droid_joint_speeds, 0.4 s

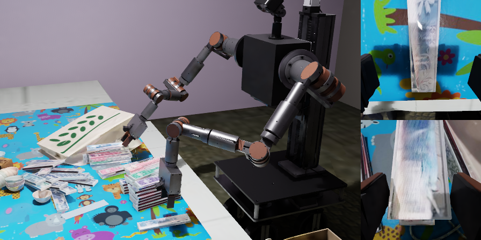R joints -60 70 64 -90 6 78 42, 625 -276 108, 64 -6 -77, -9 -100 1, 49. L joints -129 -73 129 -76 -33 94 -41, 599 338 109, 10 0 -100, -4 -100 0, 72. Camera 1034 1674 946, -32 -88 -34, -94 34 0

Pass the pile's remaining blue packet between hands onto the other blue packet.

[0.02, 0.05, 0.05, -0.04, -0.02, 0.08, -0.05, 0.44, -0.01, -0.01, 0.00, 0.01, 0.00, 0.00, -0.01, 0.01]
